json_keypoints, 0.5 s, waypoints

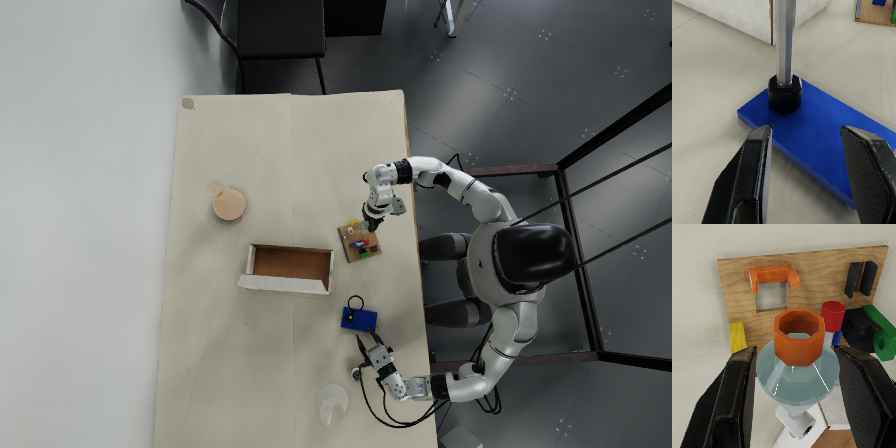R 292 -176 76, 13 22 -97, -17 97 20, 38. L 341 141 48, 38 -85 -36, -91 -41 1, 33. Camera 417 89 1143, -2 -25 -97, -100 10 0
{"right": {"points": [276.3, -203.4, 192.2, 296.9, -204.3, 70.5, 287.4, -148.6, 82.2]}, "left": {"points": [295.8, 242.9, 91.4, 316.8, 129.7, 48.3, 365.4, 151.6, 47.5]}}

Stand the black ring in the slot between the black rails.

{"right": {"points": [276.0, -204.9, 169.3, 297.3, -200.1, 48.9, 289.0, -154.4, 58.6]}, "left": {"points": [295.8, 243.1, 91.2, 316.7, 129.8, 48.2, 365.6, 151.8, 47.5]}}
